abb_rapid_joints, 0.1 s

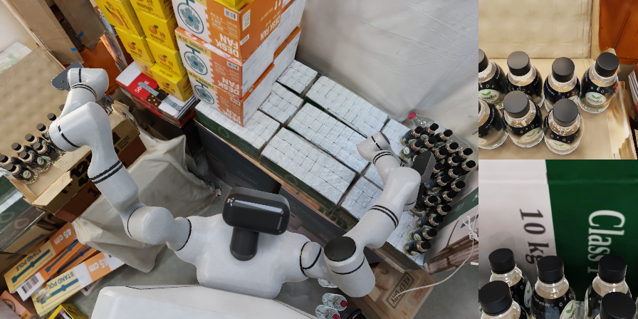R joints 57 74 -156 -46 -122 -95 308, 297 -593 60, -28 -77 -57, -94 34 0, 46. L joints 86 32 44 63 33 47 -223, 383 576 175, 24 35 -91, 87 -50 4, 44. Camera -85 -4 1073, 38 7 -92, 19 -98 0
T_ROB_R: MoveAbsJ [57.0,74.0,-156.3,-45.7,-122.1,-95.4,308.4], vmax, fine, tool0;
T_ROB_R: g_MoveTo 45.7;
T_ROB_L: MoveAbsJ [86.0,31.8,43.9,63.4,33.1,47.2,-223.0], vmax, fine, tool0;
T_ROB_L: g_MoveTo 44.2;

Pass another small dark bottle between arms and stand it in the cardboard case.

T_ROB_R: MoveAbsJ [57.0,74.0,-156.3,-45.8,-122.1,-95.4,308.3], vmax, fine, tool0;
T_ROB_R: g_MoveTo 0.7;
T_ROB_L: MoveAbsJ [85.7,31.9,44.1,63.8,33.3,47.0,-223.2], vmax, fine, tool0;
T_ROB_L: g_MoveTo 45.0;
